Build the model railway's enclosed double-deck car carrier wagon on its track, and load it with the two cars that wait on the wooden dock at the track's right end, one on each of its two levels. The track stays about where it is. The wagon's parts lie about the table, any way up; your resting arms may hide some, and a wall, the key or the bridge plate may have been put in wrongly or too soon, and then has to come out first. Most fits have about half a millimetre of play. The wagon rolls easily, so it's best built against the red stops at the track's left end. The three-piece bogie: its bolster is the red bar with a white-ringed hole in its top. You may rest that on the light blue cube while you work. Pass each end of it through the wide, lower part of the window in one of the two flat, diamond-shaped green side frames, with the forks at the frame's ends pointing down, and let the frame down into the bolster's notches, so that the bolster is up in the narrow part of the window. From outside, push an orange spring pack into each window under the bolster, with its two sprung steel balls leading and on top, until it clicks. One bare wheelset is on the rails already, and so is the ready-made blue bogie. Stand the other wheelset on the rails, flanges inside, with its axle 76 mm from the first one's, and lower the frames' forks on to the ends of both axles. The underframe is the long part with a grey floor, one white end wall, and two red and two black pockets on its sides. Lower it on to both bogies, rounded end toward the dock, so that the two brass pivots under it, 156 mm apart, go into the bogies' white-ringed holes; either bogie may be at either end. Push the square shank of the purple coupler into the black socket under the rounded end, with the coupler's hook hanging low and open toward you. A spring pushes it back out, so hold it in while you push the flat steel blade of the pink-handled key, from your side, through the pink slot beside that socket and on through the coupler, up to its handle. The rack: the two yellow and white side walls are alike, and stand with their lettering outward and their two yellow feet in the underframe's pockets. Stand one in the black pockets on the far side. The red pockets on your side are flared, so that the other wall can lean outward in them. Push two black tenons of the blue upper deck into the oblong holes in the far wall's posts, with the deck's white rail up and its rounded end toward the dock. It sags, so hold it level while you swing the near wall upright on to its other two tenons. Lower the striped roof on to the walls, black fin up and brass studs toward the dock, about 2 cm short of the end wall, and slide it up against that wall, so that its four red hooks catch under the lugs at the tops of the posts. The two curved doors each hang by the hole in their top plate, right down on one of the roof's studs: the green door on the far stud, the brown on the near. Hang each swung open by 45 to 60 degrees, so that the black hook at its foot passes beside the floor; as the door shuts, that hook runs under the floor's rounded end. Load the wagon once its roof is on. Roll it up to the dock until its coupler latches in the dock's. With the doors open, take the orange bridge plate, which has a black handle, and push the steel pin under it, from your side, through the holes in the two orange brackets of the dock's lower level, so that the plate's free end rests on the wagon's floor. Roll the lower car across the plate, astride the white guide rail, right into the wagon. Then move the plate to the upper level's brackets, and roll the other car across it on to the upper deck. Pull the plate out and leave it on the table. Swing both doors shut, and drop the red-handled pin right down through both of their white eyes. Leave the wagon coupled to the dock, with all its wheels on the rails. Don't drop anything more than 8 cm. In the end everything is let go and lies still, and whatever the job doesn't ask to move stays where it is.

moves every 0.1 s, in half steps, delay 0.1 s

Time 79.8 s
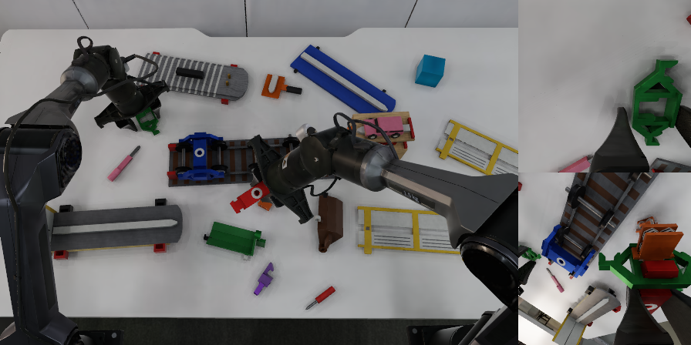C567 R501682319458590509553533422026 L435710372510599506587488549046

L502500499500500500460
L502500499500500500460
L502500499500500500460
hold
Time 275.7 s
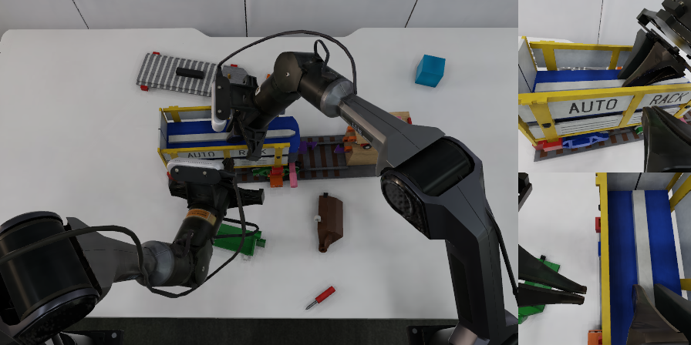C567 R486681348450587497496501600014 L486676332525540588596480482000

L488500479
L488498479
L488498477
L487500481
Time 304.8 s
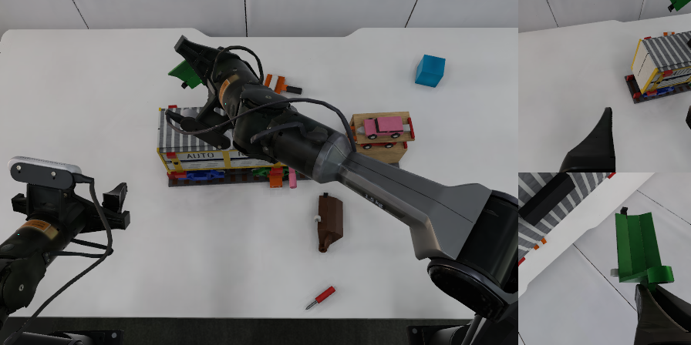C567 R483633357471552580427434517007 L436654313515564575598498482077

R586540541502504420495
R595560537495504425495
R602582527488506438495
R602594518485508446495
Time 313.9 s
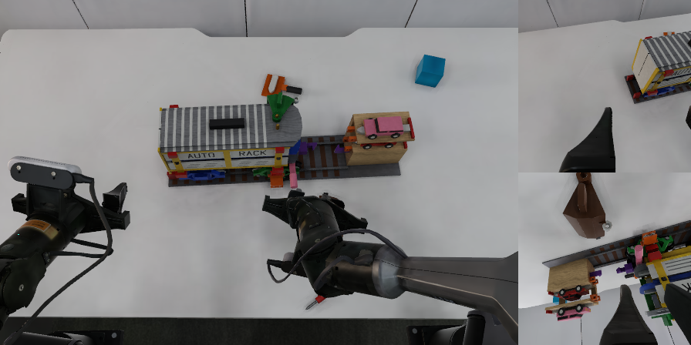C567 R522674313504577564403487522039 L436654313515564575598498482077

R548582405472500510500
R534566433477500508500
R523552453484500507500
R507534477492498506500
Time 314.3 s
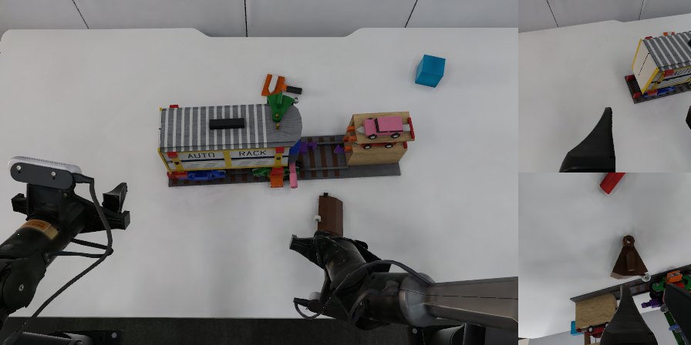C567 R532688297502585552404486526039 L436654313515564575598498482077

R497524493497496503500
R495516498
R497512497
R498510496
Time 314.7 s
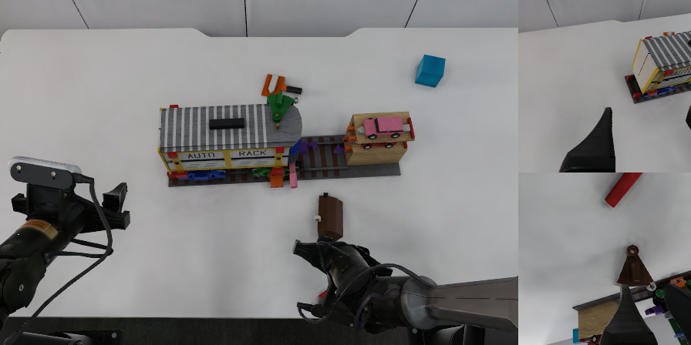C567 R533691295499586550405484526039 L436654313515564575598498482077

R498510496
R498510496
R498510496
R498508496
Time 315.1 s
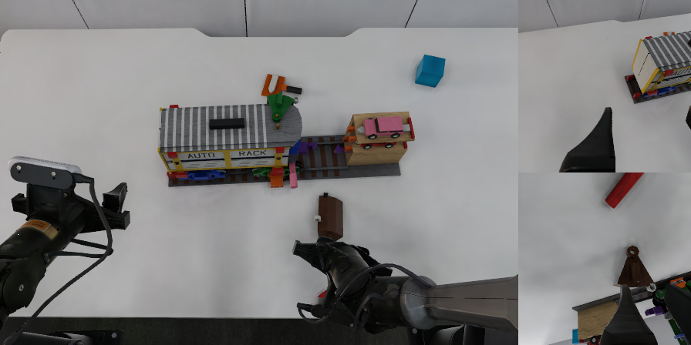C567 R533691295499587550405484526039 L436654313515564575598498482077

R499506498
hold
hold
hold
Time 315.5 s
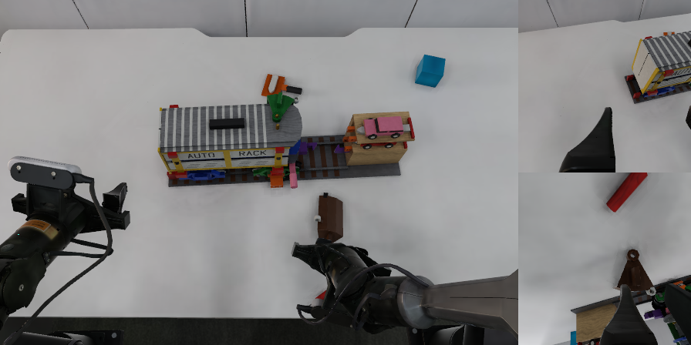C567 R532692295499587549404485525039 L436654313515564575598498482077

hold
R502508504
R501516508
R500524515
R499526518
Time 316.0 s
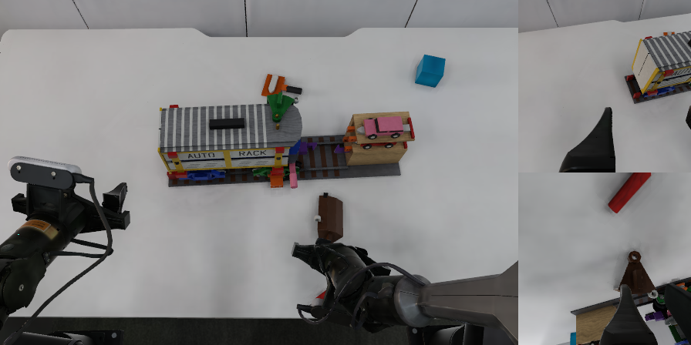C567 R533694295499587549404485524039 L436654313515564575598498482077

R498520514
R499518512
R500516511
R500516511
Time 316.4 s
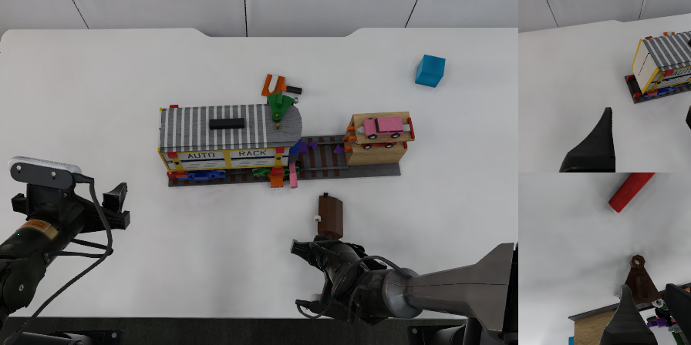C567 R532698297499587549404485524039 L436654313515564575598498482077

R500514509
R500512509
R500512511
R500510509
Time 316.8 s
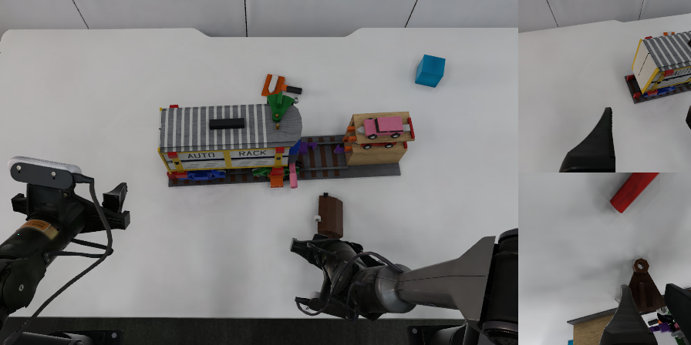C567 R532700298499587549404485524039 L436654313515564575598498482077

R499506507
R500502504
hold
hold
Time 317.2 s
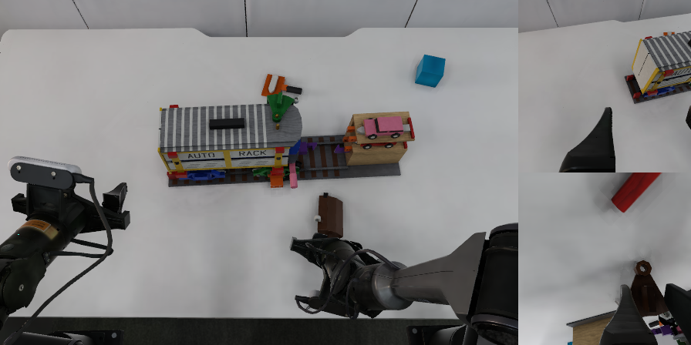C567 R533701299499587549404485524039 L436654313515564575598498482077

hold
hold
R499498503502500499462
R498498501502500499462
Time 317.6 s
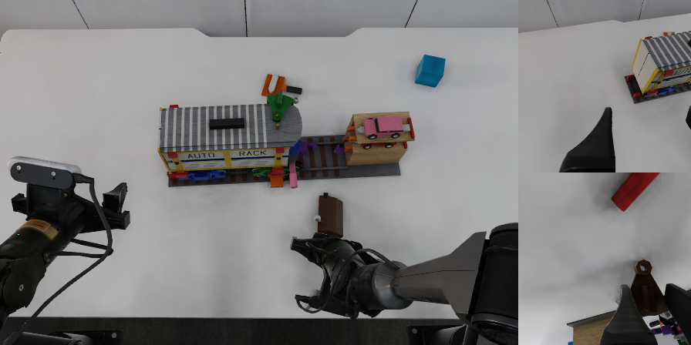C567 R533701299499587549404485525031 L436654313515564575598498482077

R498498501502500499477
R499498503502500499495
R501498502500500500495
R501498502500500500495
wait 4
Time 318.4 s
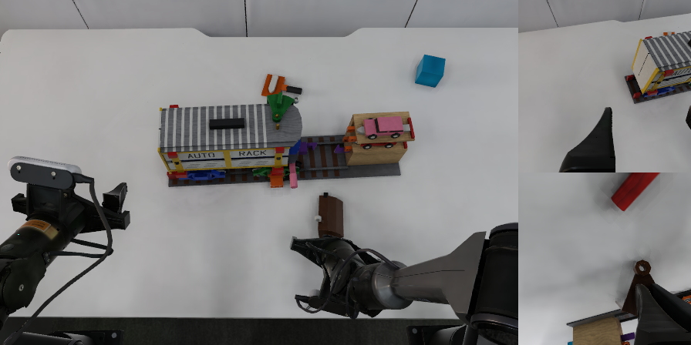C567 R533701299499587549404485524007 L436654313515564575598498482077

R498486501501502502495
R497472503501504502495
R491456510502516510495
R487446519504528518495
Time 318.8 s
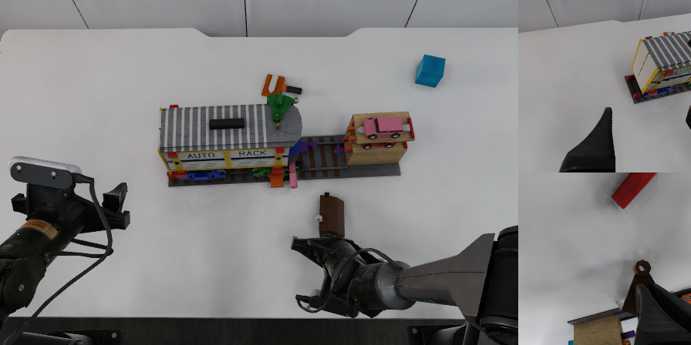C567 R533700299499587549404485525007 L436654313515564575598498482077

R481442530506544528495
R474442535506556534495
R471442539505566541495
R471442539506570548495
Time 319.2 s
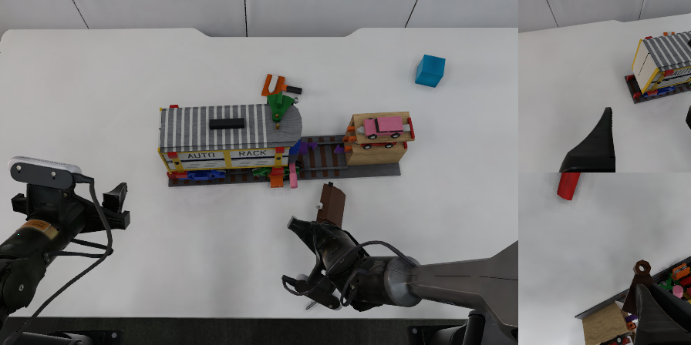C567 R529691303498586551416471546007 L436654313515564575598498482077

R470444537503572551495
R470444535501572552495
R468444532498572555495
R467444530496570556495
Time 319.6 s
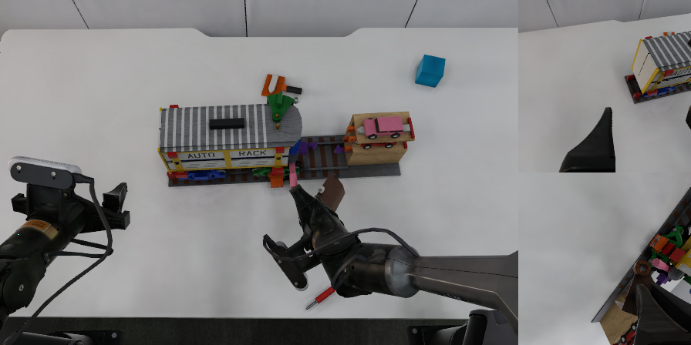C567 R524683309496585553449452572007 L436654313515564575598498482077

R469444529496570556495
R469442529495568557495
R469442529495568557495
R470442531493568558495
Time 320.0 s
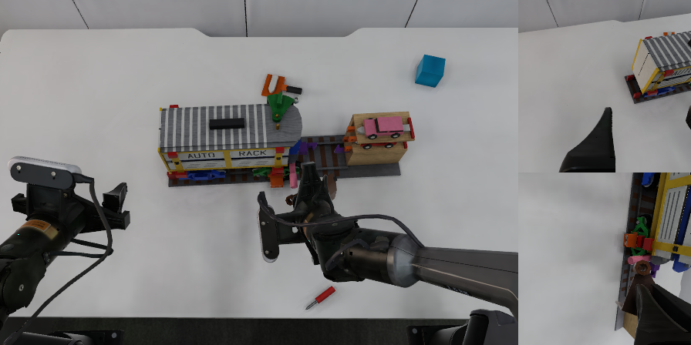C567 R518676313491584553495446584007 L436654313515564575598498482077

R473444532491568559495
R476444535491568559495
R479446538490570557495
R481446541489570555495
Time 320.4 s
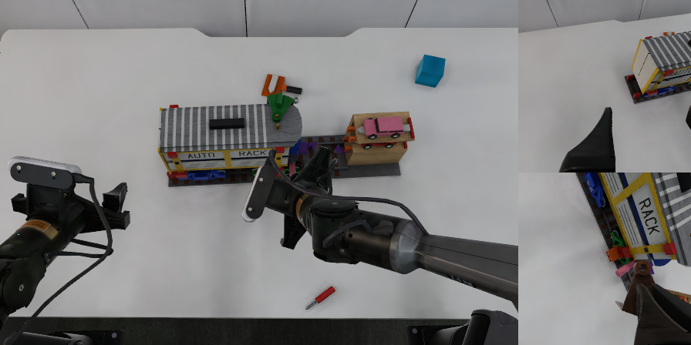C567 R515669317486583553536454581007 L436654313515564575598498482077

R484448544489570553495
R490454546487570554495
R495462548487570550495
R498468549486568548495
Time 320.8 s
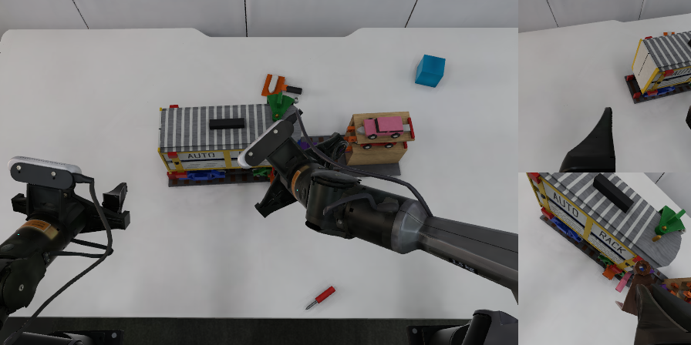C567 R512660325483582555579478558007 L436654313515564575598498482077

R498480549488558538495
R498490549490548531495
R497504543494530520495
R495512539497518512495
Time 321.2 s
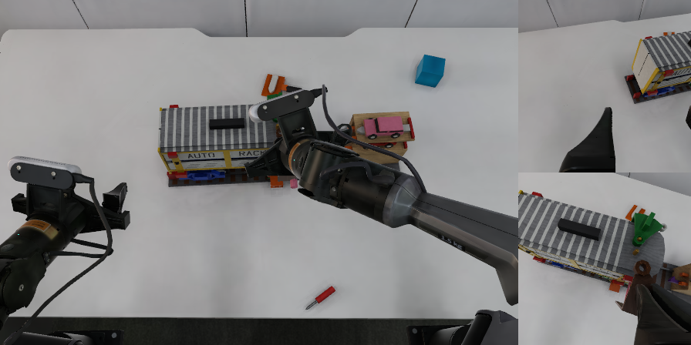C567 R512658332485583554595497531007 L436654313515564575598498482077

R492514532500510509495
R486512528501504508495
R485502520503502507495
R487494515505500507495
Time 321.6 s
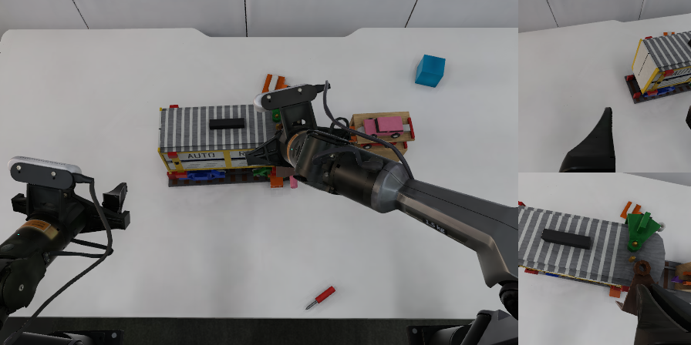C567 R513662336487584553597500524007 L436654313515564575598498482077

R490490511505500507495
R490488511504498505495
R491488510504498505495
R491490510504498505495
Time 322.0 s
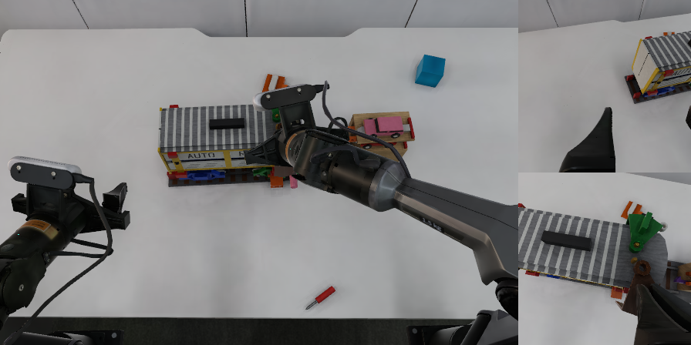C567 R512663336486584553597501523007 L436654313515564575598498482077

R492492508
R496494506
R497496503
hold
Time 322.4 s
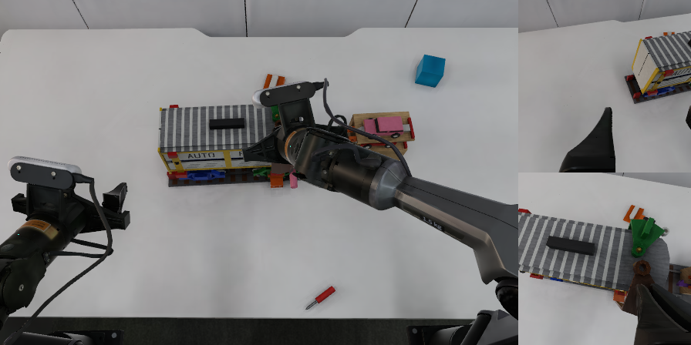C567 R511662337484583554597503524007 L436654313515564575598498482077

hold
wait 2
R498500505502500499495
R497500512
R497502512503500501495
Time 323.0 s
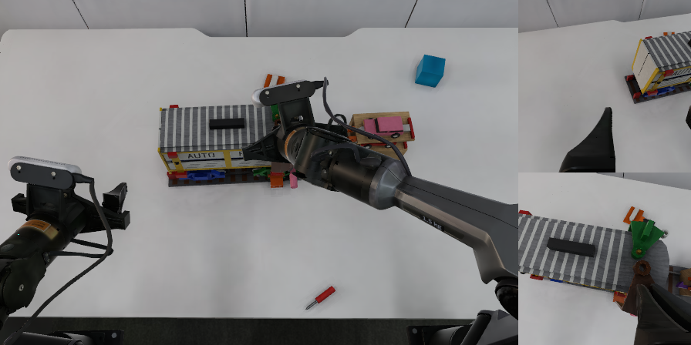C567 R511661338484582555597502524007 L436654313515564575598498482077

R499502507
hold
hold
R502504499
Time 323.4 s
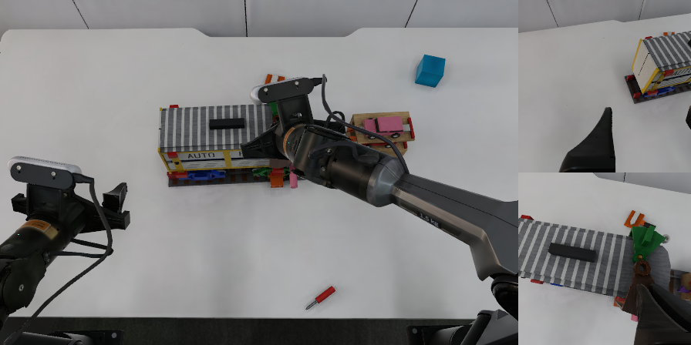C567 R510661339484582556597503525007 L436654313515564575598498482077

R502504499
R502504499
R502504499
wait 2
R501508497
R500514496
R500514496
R500510496
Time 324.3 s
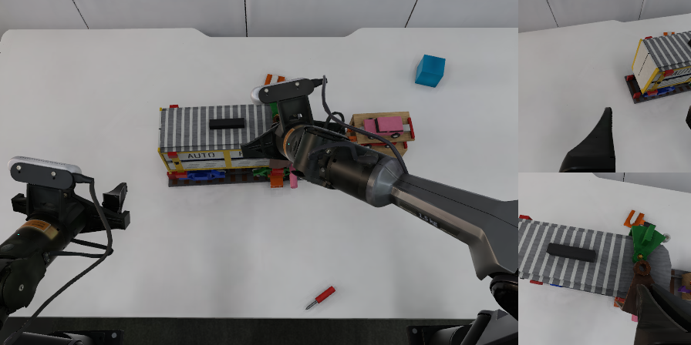C567 R510662339484581556597503524007 L436654313515564575598498482077

R498504496
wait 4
R502508499
R502512499
R502514499
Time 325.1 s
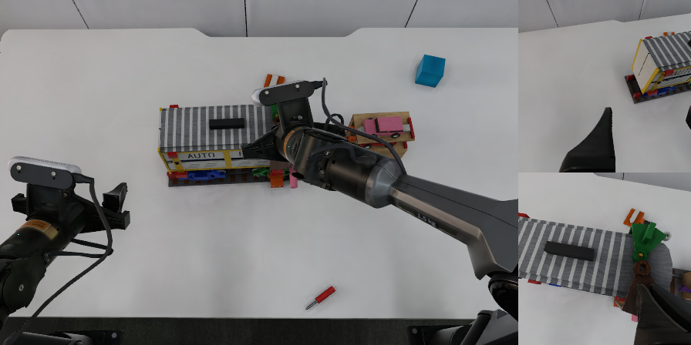C567 R511663339484582556597503524007 L436654313515564575598498482077

R502518499
R500500500
R500500500500500500495
hold
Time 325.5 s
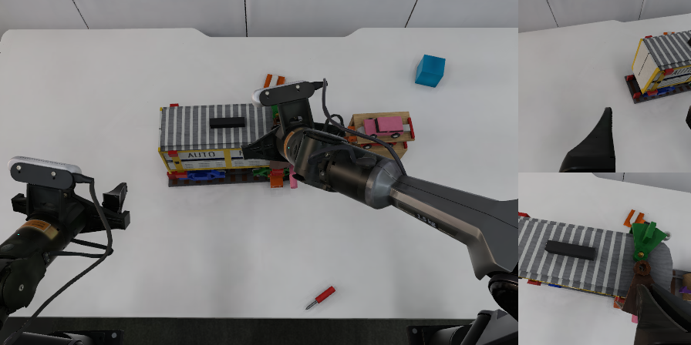C567 R511663339484581556597503524007 L436654313515564575598498482077

hold
R500492500
R500482500
R500482500
R500486500
R503486501
R503488501
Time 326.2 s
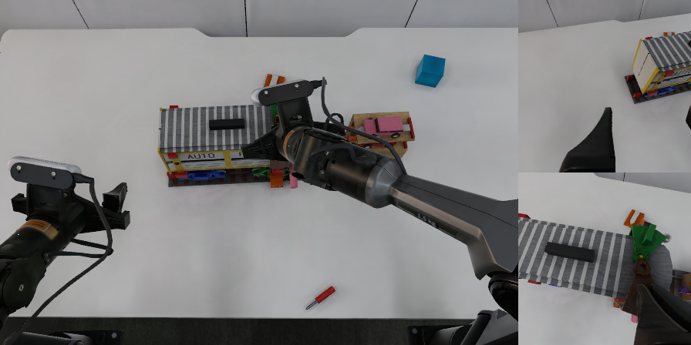C567 R510663339484581556597502525007 L436654313515564575598498482077

R501488502
R501488502
R501488502
R502492499
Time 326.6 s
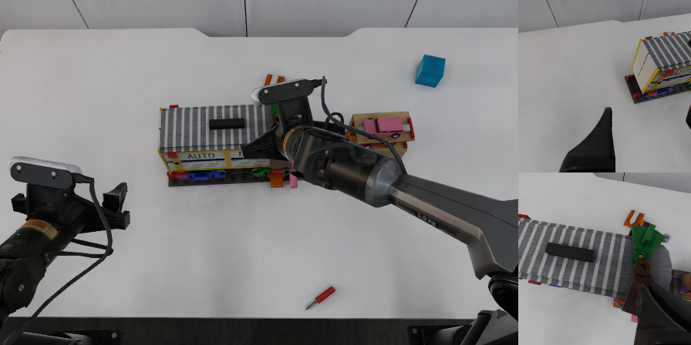C567 R510662339484581556597502524007 L436654313515564575598498482077

R502494499
R500496500
hold
hold
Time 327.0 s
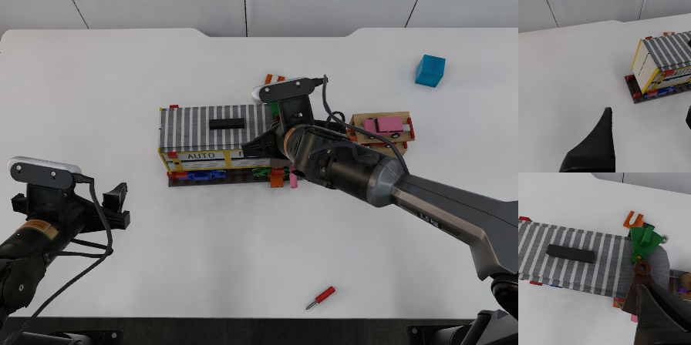C567 R511661339484581556597503524007 L436654313515564575598498482077

hold
R499502498497500499495
R498504495497498497495
R498504495
R498504496
R499504498
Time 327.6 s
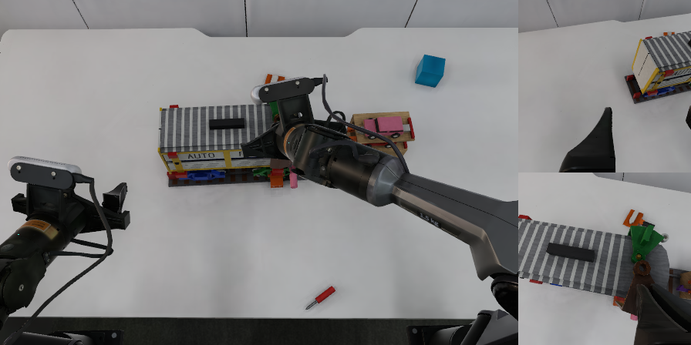C567 R511661339484582555597502524007 L436654313515564575598498482077

R497504499
R497504499
R497504499
R499504498
R499504498
R499504498
R499504498
R499504498
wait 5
R500508500
R500514500
R500514500
R500510500
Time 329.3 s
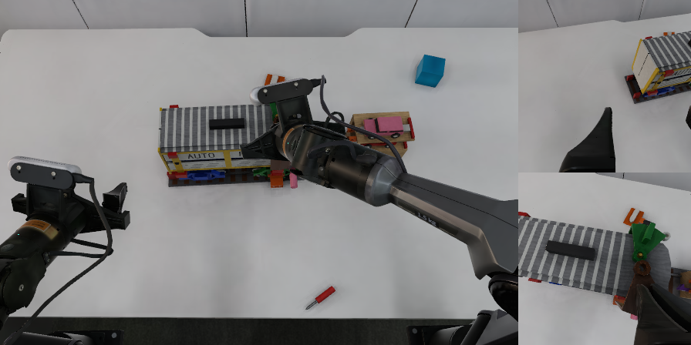C567 R511663339485583554597502524007 L436654313515564575598498482077

R498504501
hold
hold
hold
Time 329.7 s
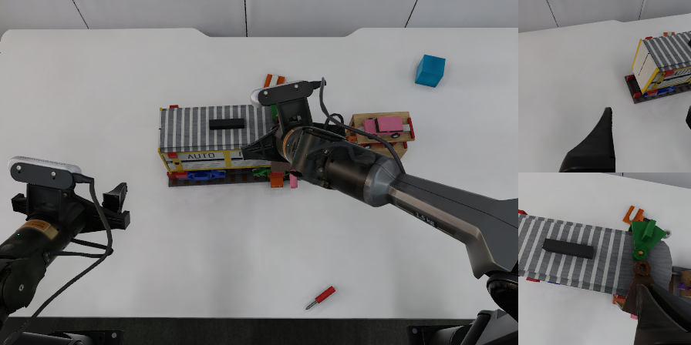C567 R511663339485583554597502524007 L436654313515564575598498482077

hold
R499504503
R501510502
R501512502
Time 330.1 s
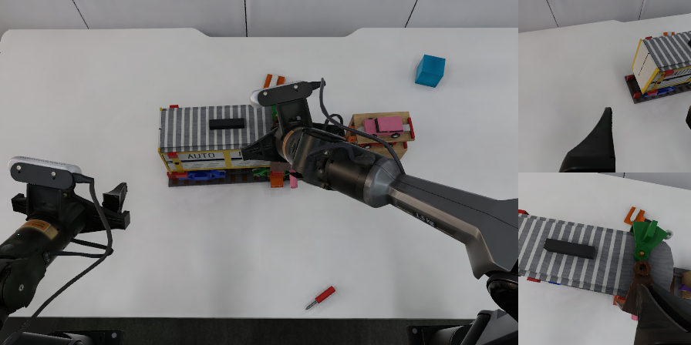C567 R510664339484582555597502525007 L436654313515564575598498482077

R503516501
R501516502
R502516504
R502510504
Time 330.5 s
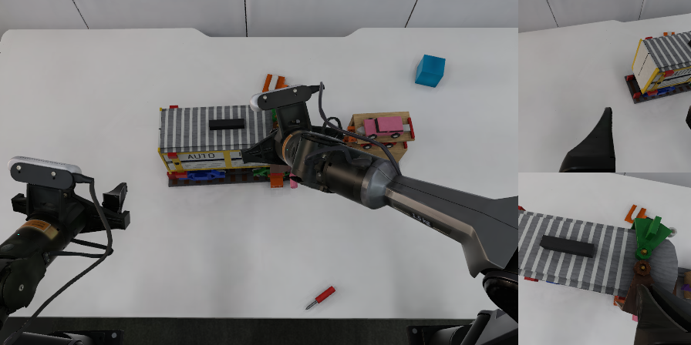C567 R510666339484582555597502525007 L436654313515564575598498482077

R503504503
R503504501
R503504501
R503504501
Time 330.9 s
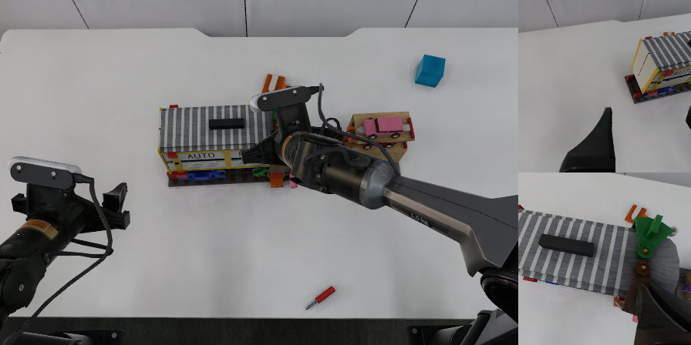C567 R510667339484582555597502525007 L436654313515564575598498482077

R503504501
R503502501
hold
L492512512489494496460
L485524526482488493460
R500502500500502500514 L480540539468478486460
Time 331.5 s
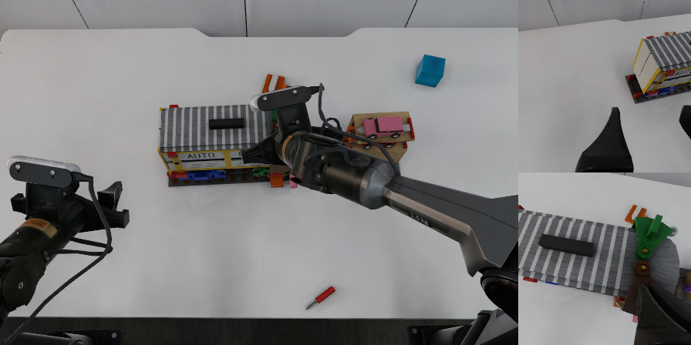C567 R510667339484582555597502525007 L435655314514566574599497484054

R500502500500502500511 L482552547458472479460
R500496496500500500507 L484560548451466469469
R501488493 L491566548448462462487
R502488495 L500568544448460457500
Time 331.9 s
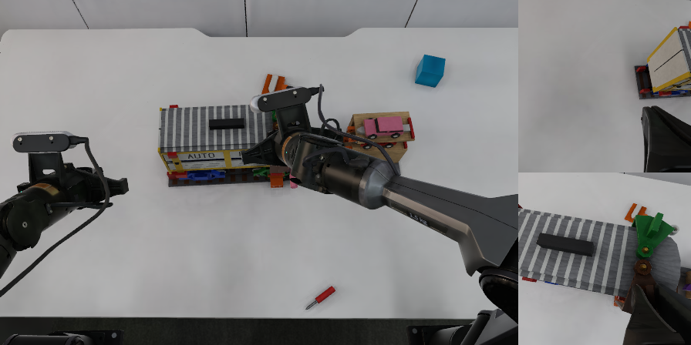C567 R510667339485582555597502525017 L432664322512580559599484502000

R500488496 L506566543449460455500
R500488496 L514562542452460451500
R501488497 L519560544452460447500
R501488497 L529554546455462443500
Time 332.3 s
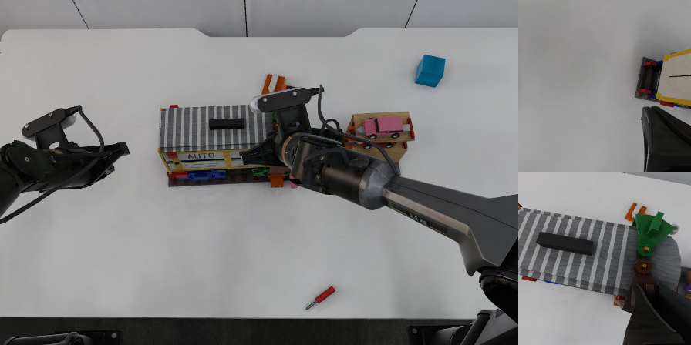C567 R510667339485582555597502525017 L432675329522589539588465531000

R501488497 L535550550457464442500
R504478489 L546544550462468444500
R507470482 L553540546465474446500
R510458489 L558534538473482453500
